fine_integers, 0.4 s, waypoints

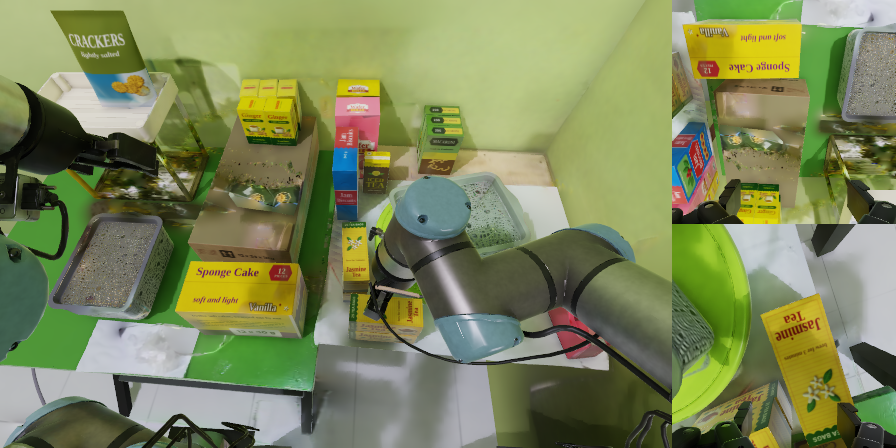R 315 -5 151, 6 14 -99, -92 38 0, 70. L 375 360 419, 45 0 -89, 0 100 0, 87. Camera 73 37 771, 53 6 -85, 5 -100 -4
31470,-550,15137,-16777,25031,1218,7037,37549,36019,41926,2,26767,28,8731

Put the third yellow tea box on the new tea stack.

34437,922,15238,-13255,26898,984,6978,37551,36018,41929,2,26767,28,8734
